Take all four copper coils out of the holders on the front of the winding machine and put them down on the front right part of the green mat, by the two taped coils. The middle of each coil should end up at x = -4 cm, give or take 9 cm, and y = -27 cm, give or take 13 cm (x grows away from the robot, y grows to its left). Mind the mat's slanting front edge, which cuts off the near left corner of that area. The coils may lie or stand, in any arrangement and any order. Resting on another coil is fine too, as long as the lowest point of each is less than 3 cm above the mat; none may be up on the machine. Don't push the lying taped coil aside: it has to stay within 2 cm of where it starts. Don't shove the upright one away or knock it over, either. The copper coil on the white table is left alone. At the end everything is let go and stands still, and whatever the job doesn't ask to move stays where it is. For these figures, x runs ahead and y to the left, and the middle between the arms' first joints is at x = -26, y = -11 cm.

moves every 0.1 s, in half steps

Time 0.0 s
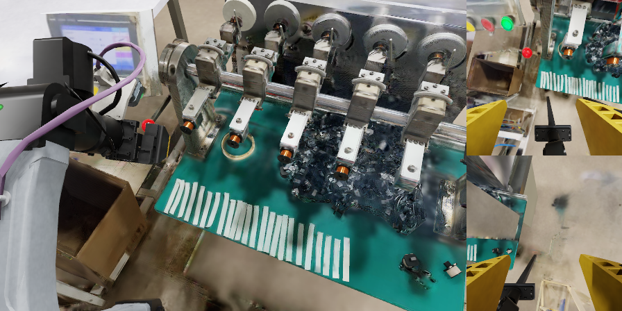C558 R648612296509589545598500481093 L447613333511589545598499478093

R480502491501502503469 L507502499500502500469
R460502481503502504469 L513506500503502499469
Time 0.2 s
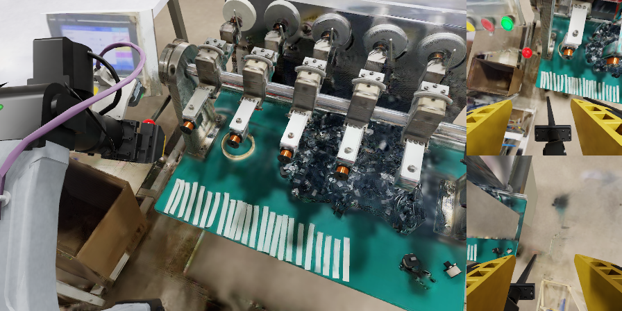C558 R647613296508589545598501481071 L447614333511589545598499478071

R412504465507504508483 L528510498504504497484
R374494454513508510500 L541512497508506497500
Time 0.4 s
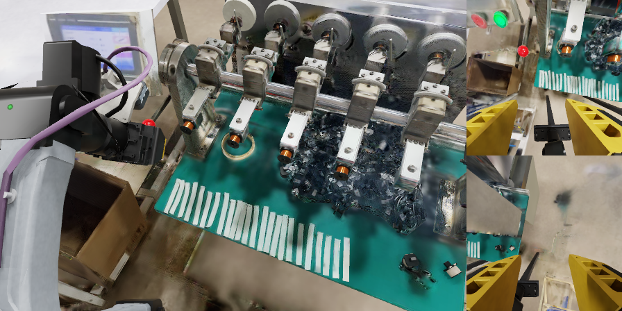C558 R641616293506590544598503480062 L450616333513590542597498476063

R337488461516510512500 L555508495512506497500
R325488473519512516500 L564504495518506495500
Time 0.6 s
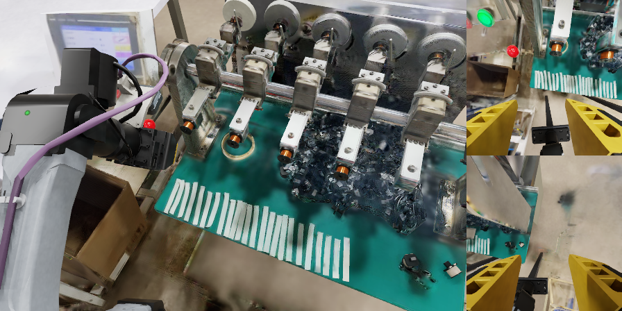C558 R627614289504588547598506481062 L455618332515589542596497471063

R326500493519516520500 L572506496520506494500
R338510506516524523500 L575508500523504493500
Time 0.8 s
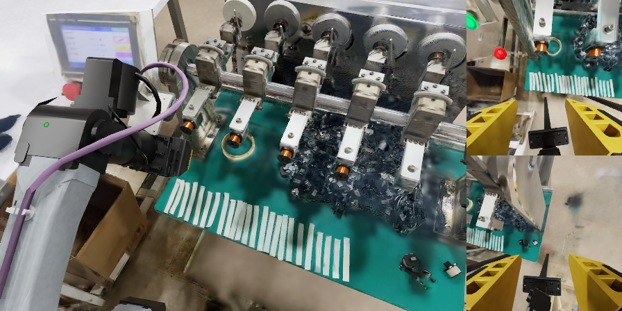C558 R610615289499586551598511484062 L461621330518588544594497467063

R349512526515530525500 L576510503523504493500
R361510541515538525500 L576508507524502491500
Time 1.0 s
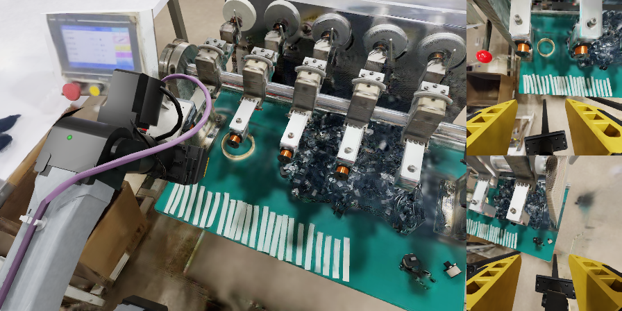C558 R594617290492585552598516488062 L468624329521587545593497463063

R374508556517546526500 L575506513524502491500
R378504566521552525500 L577506519525502490500
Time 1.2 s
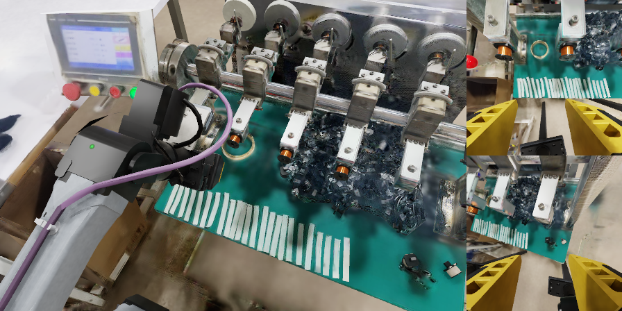C558 R581618292489584553597521487062 L474627329523585547591498459063

R379500574523554526500 L570502531523500489500
R373502582523552526500 L562500538522498491500
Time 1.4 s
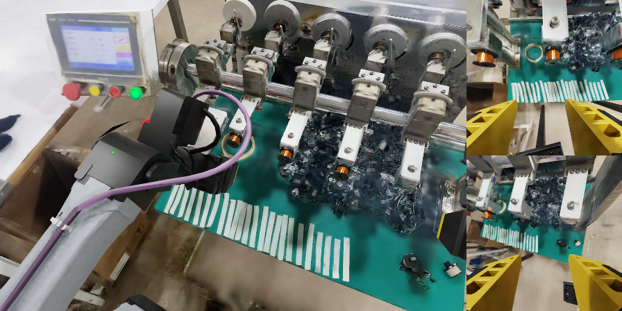C558 R572619295488583555595525483062 L479628329525584548590498457063

R370502583525550527500 L549496547519494491500
R365498580527544528500 L543504549514494493500
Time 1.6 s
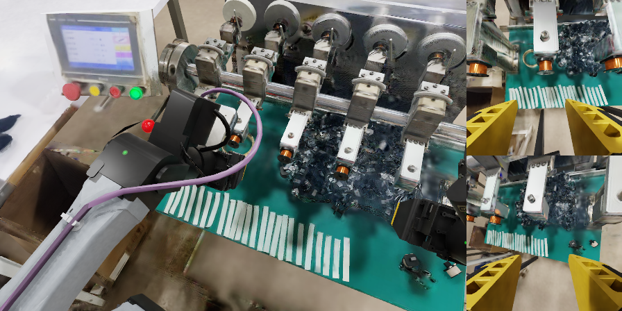C558 R557624302490582556593528475062 L484629332527581552590498457063

R362488581529540531500 L532506546511494494500
R359478584533536533500 L526502543509496495500
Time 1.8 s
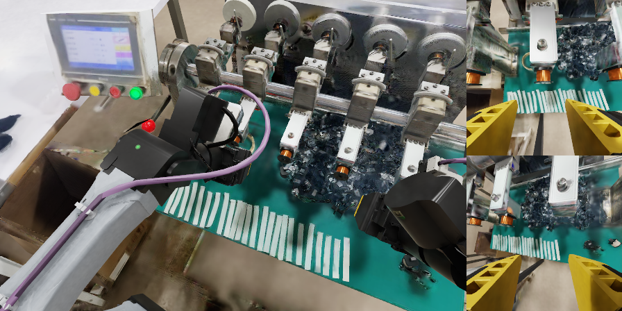C558 R548627305491581558591531472062 L486630334527581552590498457063

R391478595532530531500 L521498536509496495500
R427486598527526526500 L518496533508498497500
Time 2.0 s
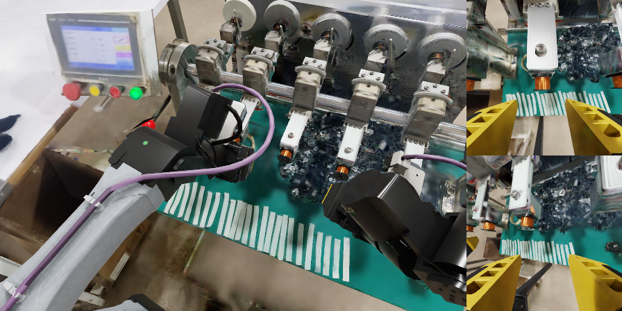C558 R536630312489577563587538468062 L487632337527581553590498457063

R472486588523520522500 L515490529509498495500
R495480577519516516500 L512488526509498495500
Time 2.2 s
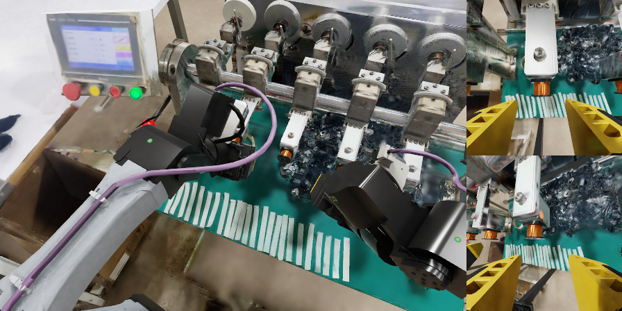C558 R533631317489575565585541467062 L488632338527581553590498457063

R505476560516512512500 L510486525508498497500
R505482542512506508500 L509486522506498496500
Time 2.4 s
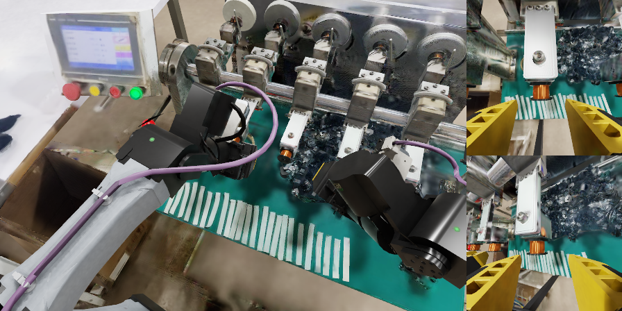C558 R535630322489573568581546464062 L488633339527581553590498457063

R498486528509502504500 L509484519506498496500
R498488519507500503500 L508480517509498495500
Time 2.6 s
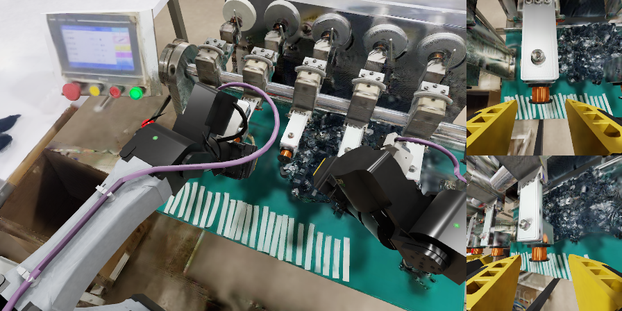C558 R535629323489571569581547464062 L488634339526581552590498457063

R497490512 L508476517509498495500
R498494510 L506476516509498495500
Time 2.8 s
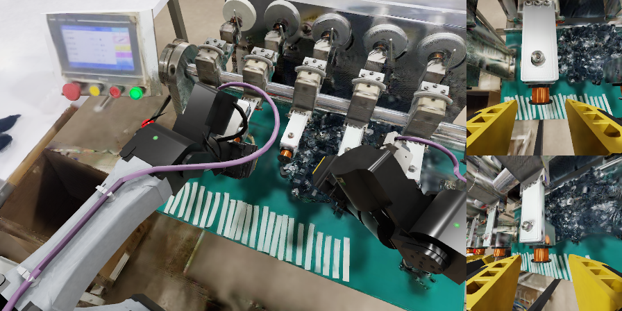C558 R535629324488571570580548465062 L489634339526581552590498457063

R498496508 L506476516509498495500
R498496508 L507476514509498495500
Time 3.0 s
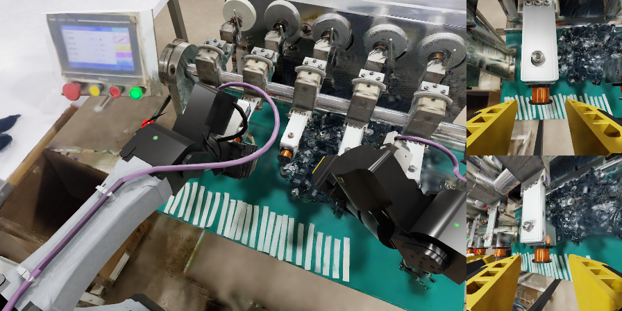C558 R535629324488570570580548465062 L489634339526581552590498457063

R499496506 L507476514509498495500
R499496506 L507476514509498495500
R499496506 L506476516509498495500
R499496506 L506476516509498495500
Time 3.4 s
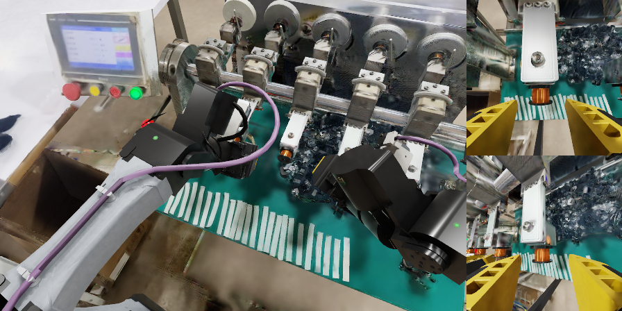C558 R535629324488570570580548465062 L489634339527581552590498457063

R499496506 L505478513509498495500
R499496506 L505478513508498497500
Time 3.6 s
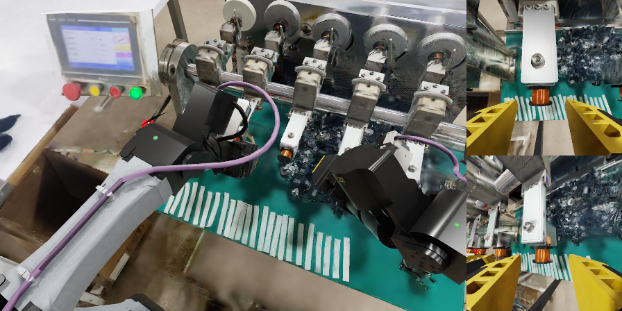C558 R535629324488570570580548465062 L489633339527581553590498457063

R499498506 L506480511506498496500
R500498504 L504480511506498496500
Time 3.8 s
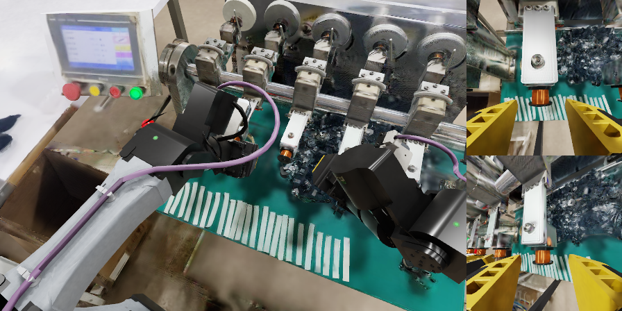C558 R535629325488570570580548465062 L489633339527580553590498457063

L503480512506498496500
L503480512506498496500
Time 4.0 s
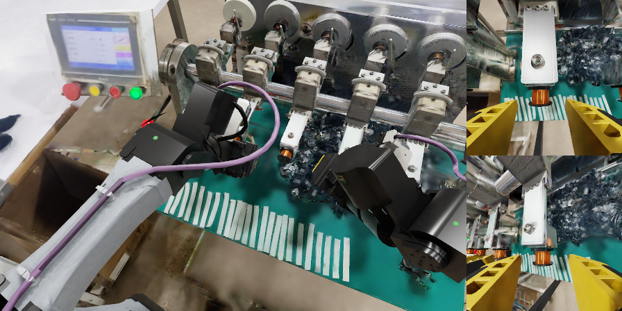C558 R535629325488570570581548466062 L489633339527580553590498457063

L504480511506498496500
L504480511506498496500
L504480511506498496500
L504480511506498496500
L504480511506498496500
R496498498 L504480511506498496500
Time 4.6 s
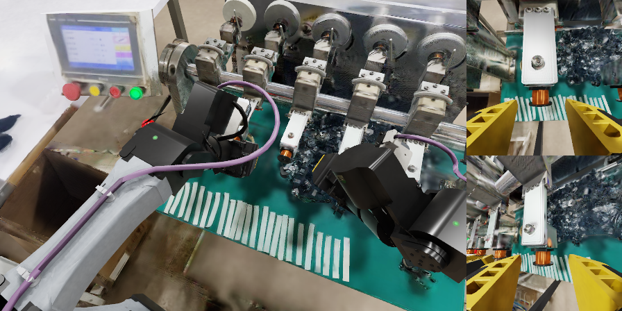C558 R535629325488570570581548466062 L489633340527580553590498457063

R493500497 L503482508506498496500
R493500497 L501488507
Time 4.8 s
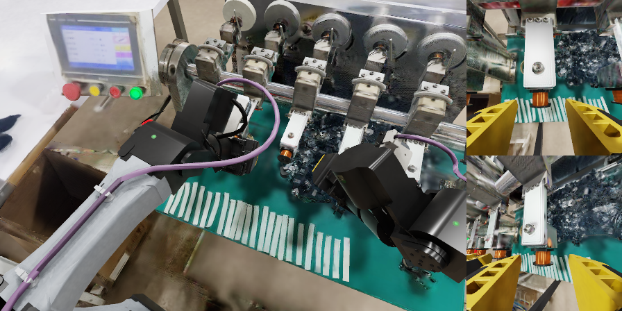C558 R535629325488570570581548466062 L489631340528579555590498457063

R493500497 L498494504
R496500498 L497496501
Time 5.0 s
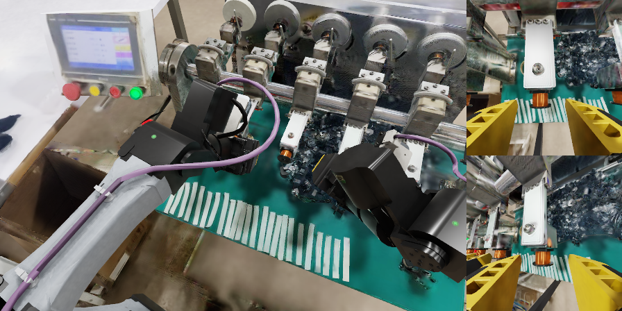C558 R535629325488570570581548466062 L489631340528579555590498457063

R496500498 L499496502
R496498498
R496500498
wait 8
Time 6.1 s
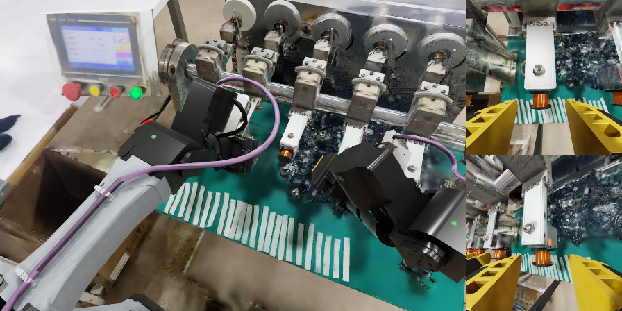C558 R534629325488570570581548466062 L489631341528579555591498458063

hold
hold
